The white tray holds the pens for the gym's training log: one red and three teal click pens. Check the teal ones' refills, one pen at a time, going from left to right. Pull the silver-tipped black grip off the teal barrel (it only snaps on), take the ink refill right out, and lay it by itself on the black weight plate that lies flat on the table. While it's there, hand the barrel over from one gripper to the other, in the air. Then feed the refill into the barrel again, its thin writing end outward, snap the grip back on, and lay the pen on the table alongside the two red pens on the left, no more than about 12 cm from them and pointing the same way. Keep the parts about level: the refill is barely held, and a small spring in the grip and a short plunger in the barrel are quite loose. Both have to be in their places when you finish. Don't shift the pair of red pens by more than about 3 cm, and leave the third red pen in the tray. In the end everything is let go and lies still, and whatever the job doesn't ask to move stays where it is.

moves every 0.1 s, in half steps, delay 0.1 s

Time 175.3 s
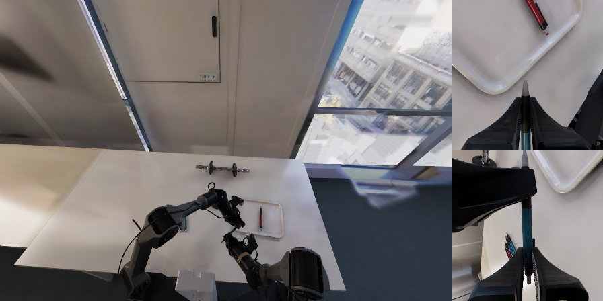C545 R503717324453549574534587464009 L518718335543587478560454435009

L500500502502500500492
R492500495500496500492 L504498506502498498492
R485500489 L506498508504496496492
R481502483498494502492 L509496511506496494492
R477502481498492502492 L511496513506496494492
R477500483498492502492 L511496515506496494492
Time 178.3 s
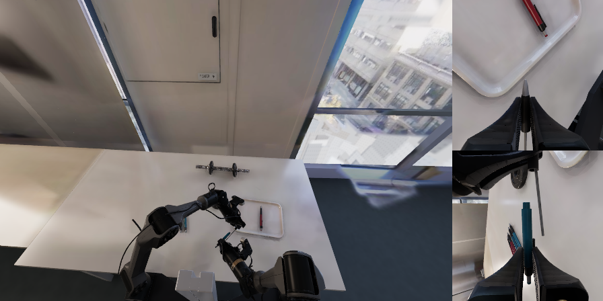C545 R496716318452546575533588467009 L519718335544587478560454434009

R504510496
R504508496
R504508496
R502506496
R500506496
R500506496
R500504498
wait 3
R487502485
R474502472
R464502464 L504496506
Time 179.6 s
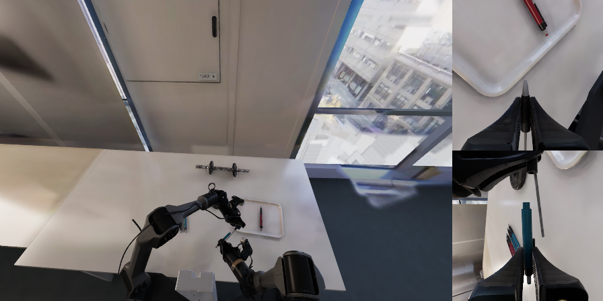C545 R496716317452547575533588466009 L519718335544587478560454435009

R458502463 L511496511
R470500476 L521494521
R485498489 L528494528
R482478503510498503492 L518508527504512508491
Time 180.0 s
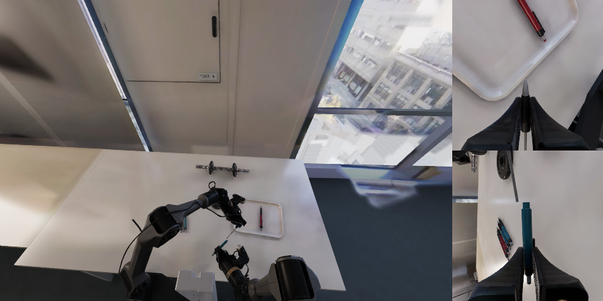C545 R494721310456553572536584460009 L521715338545587479559453434009

R478466507514496507492 L505522520509524515491
R476466507514496507492 L489528517515534519491
R476466507514496507492 L479530515519540519491
R481468509512496505492 L473532514521544517491
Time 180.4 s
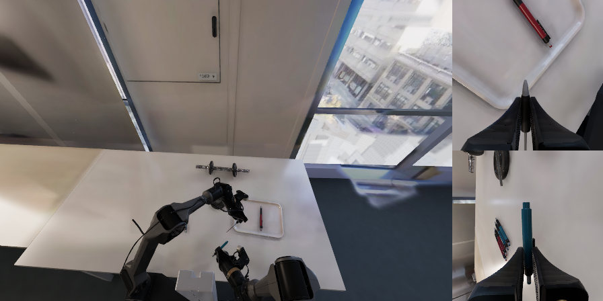C545 R493721311455552572535585460009 L521717342537590479553461425009

R486476507510496503492 L471532514523544517491
R490486503506498502492 L471530516523546515491
R494490502 L471528518523546513491
R498496500 L473526520523546511491
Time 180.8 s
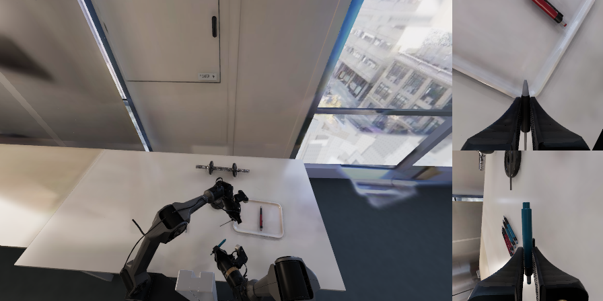C545 R491718311453548574534587465009 L514720346524596484533476409009

L471524524521546509491
L472522526520548507491
L472520528518548507491
L474518530516548505491
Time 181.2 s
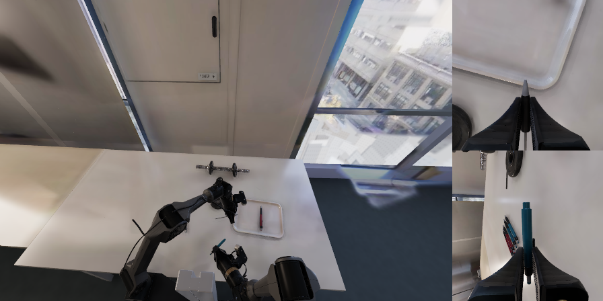C545 R491718311453548574535587465009 L509721351518598489509488401009

L476516530516548505491
L476514532516550503491
L478512533514550501491
L480512533514550499491
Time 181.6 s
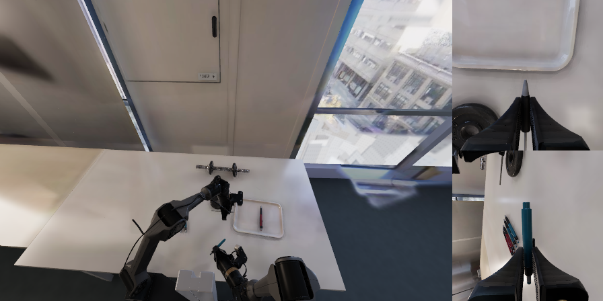C545 R491718311453548574535587465009 L504721356515599493483496401009

L482510535514550499491
L484510535514550499491
L486510535514550497491
L486512533514550495491
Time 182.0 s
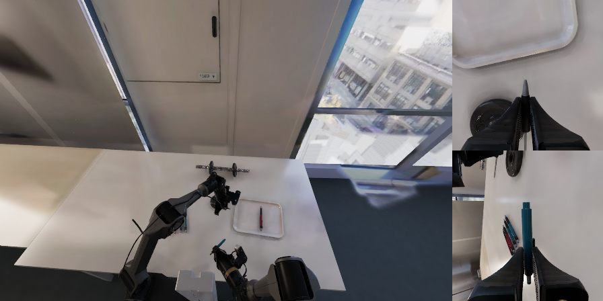C545 R491718311453548574535587465009 L500721362516599496461502408009

L486512533514550495491
L488514531512550493491
L494514528510548493491
L503514520508534494491
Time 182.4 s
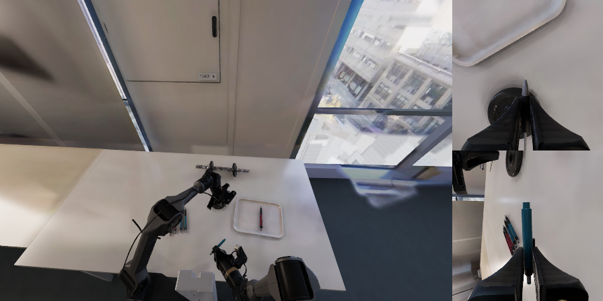C545 R491717311453548574534587465009 L495721368517598497435509425009

L507516516506530494491
L507518510506530494491
L507520510505528492491
L508524507504518494491
